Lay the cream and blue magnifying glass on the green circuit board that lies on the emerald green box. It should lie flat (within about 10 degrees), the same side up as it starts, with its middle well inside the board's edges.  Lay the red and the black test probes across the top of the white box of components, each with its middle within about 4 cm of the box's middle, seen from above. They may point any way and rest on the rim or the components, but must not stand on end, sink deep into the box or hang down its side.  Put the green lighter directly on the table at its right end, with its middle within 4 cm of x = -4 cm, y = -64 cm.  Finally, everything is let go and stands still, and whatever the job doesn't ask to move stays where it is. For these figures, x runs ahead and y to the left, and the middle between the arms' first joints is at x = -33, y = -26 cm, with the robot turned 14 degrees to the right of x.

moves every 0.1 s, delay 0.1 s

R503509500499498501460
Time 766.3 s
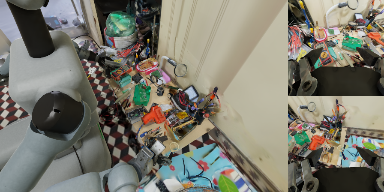C552 R533677310555559559571503430102e407626233 L454676452578559519524500403102e327630379

R506517500498497502460
R509525500497496502460
R511530500496495503461e534500480
R511532501496494503473e539498478
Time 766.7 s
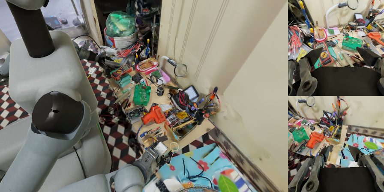C552 R535685310551563559575502433054e414627230 L454676452578559519524500403102e327630379

R511533500496494503486
R511533499496494503500
R512532500496494502500
R511532501496494502500
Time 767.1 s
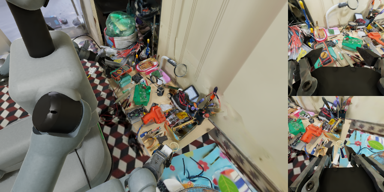C552 R539696310544568559580502439034e427627224 L454676452578559519524500403102e327630379

R510533502496494503500e539500491
R511533502496494503500e540499492
R511533501495494502500
R510533502496495502500
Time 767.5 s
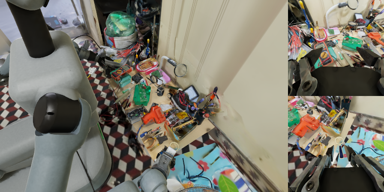C552 R544710311535573559585501447034e443629221 L454676452578559519524500403102e327630379

R509532505497496502500
R506520503498498501500
R505517504499498501500
R505519504e516505503
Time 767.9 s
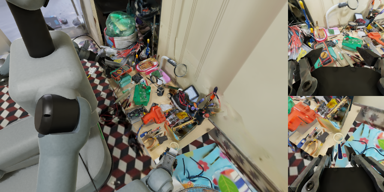C552 R546721312531576557588501452034e452632222 L454676452578559519524500403102e327630379

R505519504498499500500e515505504
R503512502
R503509503
R503510502
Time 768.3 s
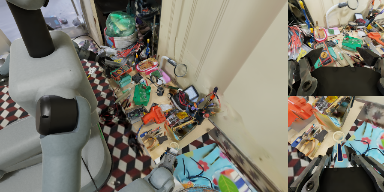C552 R548727314530577557588500453034e456634223 L454676452578559519524500403102e327630379

R503510503500499500500
R503508502
R502506502
R501506502
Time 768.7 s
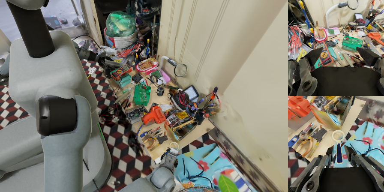C552 R549730314530577557589500454034e458636224 L454676452578559519524500403102e327630379

R501506502
R502506502
R502505502
R501502501
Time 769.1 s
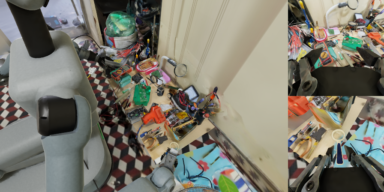C552 R549732315530577557589500454034e458637225 L454676452578559519524500403102e327630379

hold
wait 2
R501507502
R502512503
R501512503
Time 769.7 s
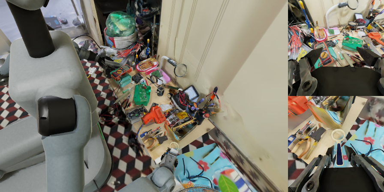C552 R549734316530577557589500454034e459638226 L454676452578559519524500403102e327630379

R502510503
R502509503
R502507502
R502506502
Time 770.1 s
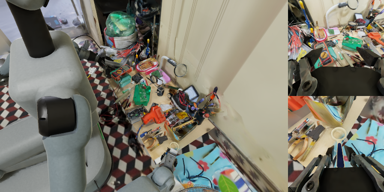C552 R550738317529577557589500454034e459641228 L454676452578559519524500403102e327630379

R502506502
R502506502
R502506502
R502503501500499500465
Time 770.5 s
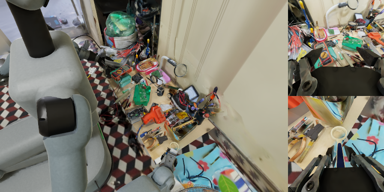C552 R550741318529577557589500454034e460642230 L454676452578559519524500403102e327630379

R501501500500499500465
R501500499500500500477
R500500500500500500487
R500500500500500500487
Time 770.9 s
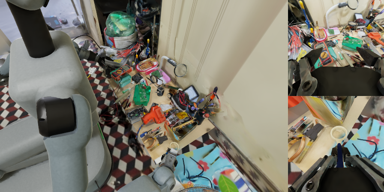C552 R550741318529577557589500454013e460642230 L454676452578559519524500403102e327630379

R500500500500500500487
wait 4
R499493499
R497485497
R495474497
R493468499500498500490
R491466505500497500490
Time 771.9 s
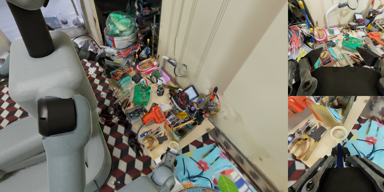C552 R549735317528577557589501455013e459639227 L454676452578559519524500403102e327630379

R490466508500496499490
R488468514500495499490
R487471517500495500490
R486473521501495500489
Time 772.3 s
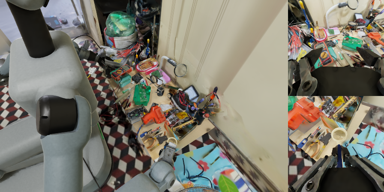C552 R544722320525577558591500460006e459633222 L454676452578559519524500403102e327630379

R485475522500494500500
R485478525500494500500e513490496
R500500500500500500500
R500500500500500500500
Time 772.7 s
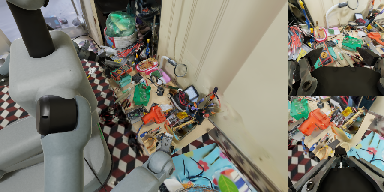C552 R540714328522577560594500466000e462630221 L454676452578559519524500403102e327630379

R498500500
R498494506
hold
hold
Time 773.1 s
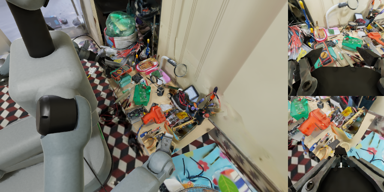C552 R539714328521577560594501466000e462629221 L454676452578559519524500403102e327630379

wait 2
R502506493500502500534
R503512486500504500534
R504520480500506500526
R505523478500506500509
R503516485499504500500e498497498
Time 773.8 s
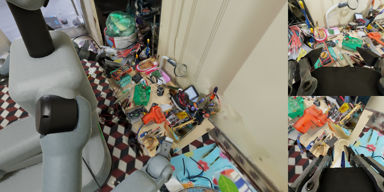C552 R541719323525577559592501461032e459630221 L454676452578559519524500403102e327630379

R504515488499504500500e501498499
R503517490500503500500
R502519489500504501500
R502511493
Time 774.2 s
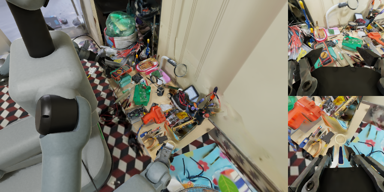C552 R542724319528577558590500456033e458630221 L454676452578559519524500403102e327630379

R502509498
R503510499
R502510499
R501508500500501500500
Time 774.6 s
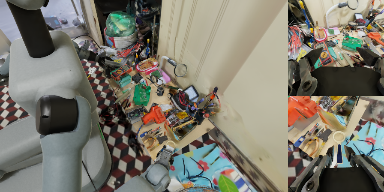C552 R543729317529577557589500454033e458632222 L454676452578559519524500403102e327630379

R501507500
R501507500
R502506499
R501506500
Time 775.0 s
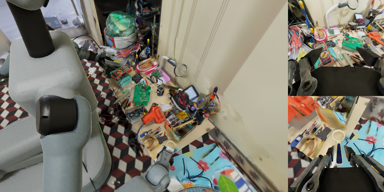C552 R543732317529577556589500453033e458633223 L454676452578559519524500403102e327630379

R501505500
R500503501
hold
hold
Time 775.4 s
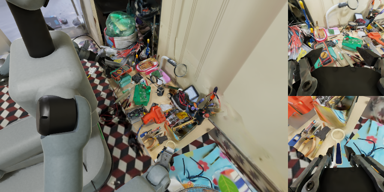C552 R544733317529577556588500453033e458634224 L454676452578559519524500403102e327630379

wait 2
R500506503500501500500
R501512505
R501512504
R503509502
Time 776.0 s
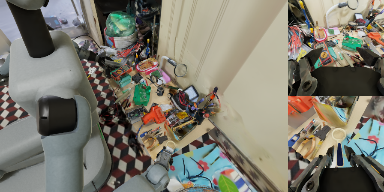C552 R544736318530577556588501453033e458637225 L454676452578559519524500403102e327630379

R503508502
R502507502
R502506502
R502506502
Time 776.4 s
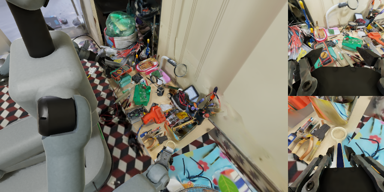C552 R544739319530577556588501453033e459639227 L454676452578559519524500403102e327630379

R502506502
R502506501
R502503500500501500466
R501501500500501500466
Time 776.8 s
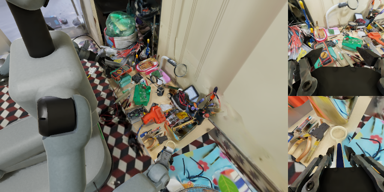C552 R545741320530577556588500453033e459640228 L454676452578559519524500403102e327630379

R500500500500500500478
R500500500500500500487
R500500500500500500487
R500500500500500500487
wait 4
R499492498
R497484497
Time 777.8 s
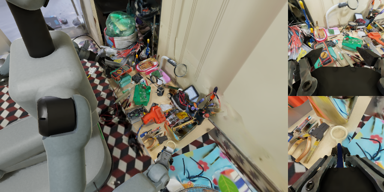C552 R545741320530577556588501452013e459640228 L454676452578559519524500403102e327630379

R495473497500499499490
R493467499500498499490
R492465505500496499490
R491465510500495499490
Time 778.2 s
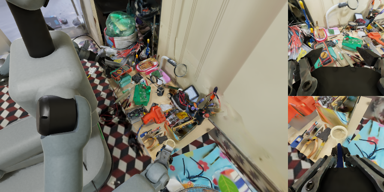C552 R542731319529577557589500454013e458634223 L454676452578559519524500403102e327630379

R489467516500495500490
R489469519500494500490
R489471523501494500490
R490473524501494500490
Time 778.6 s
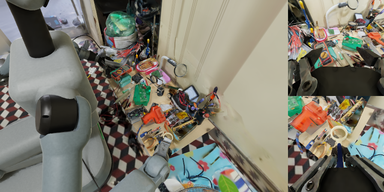C552 R539720324525577558592500460013e460629220 L454676452578559519524500403102e327630379

R489475527500494499490e518490497
R489476528500494499490e522490498
R487479530500493500490
R489481531501494500490
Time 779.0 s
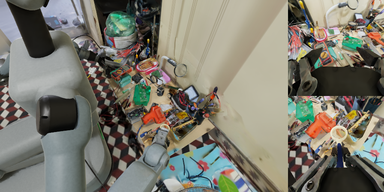C552 R534710334520578560594500467013e466626219 L454676452578559519524500403102e327630379

R489483533501495499490
R488486533501495499490e522504508
R487487535501494500490e526504510
R487490533500494500490
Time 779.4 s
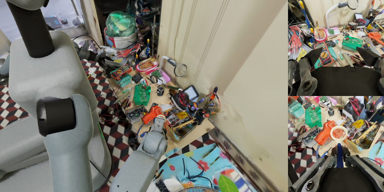C552 R528704348515577562597501475013e474629223 L454676452578559519524500403102e327630379

R488491535501495499490
R488492536501495499490e537497514
R488493535500495499490e549487514
R489495533499494499490
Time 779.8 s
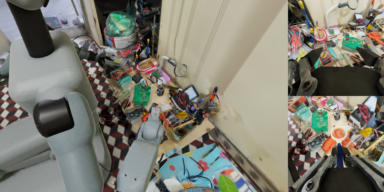C552 R523701362511577563598501481013e485631229 L454676452578559519524500403102e327630379

R487497534500494500490
R489498534500494499490
R488500534500494499490
R489500534500495499490
